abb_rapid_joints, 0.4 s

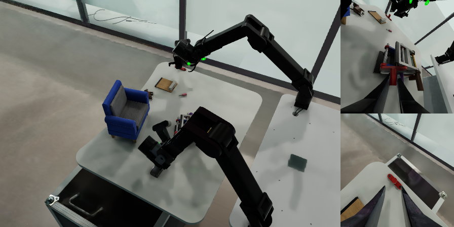R joints 6 141 104 -19 34 44, 581 -320 57, 50 -50 -70, -71 -70 -1, 35. L joints -6 126 63 -2 65 24, 375 100 67, 6 -92 -39, -74 -30 60, 15. Camera 58 757 1024, 32 -58 -75, -88 -48 0
T_ROB_R: MoveAbsJ [5.7,141.4,103.7,-19.1,33.9,44.4], vmax, fine, tool0;
T_ROB_R: g_MoveTo 35.1;
T_ROB_L: MoveAbsJ [-5.9,125.7,62.6,-2.2,65.2,23.9], vmax, fine, tool0;
T_ROB_L: g_MoveTo 14.9;

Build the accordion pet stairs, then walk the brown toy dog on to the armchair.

T_ROB_R: MoveAbsJ [5.8,141.9,103.5,-19.1,34.0,44.0], vmax, fine, tool0;
T_ROB_R: g_MoveTo 35.3;
T_ROB_L: g_MoveTo 0.0;
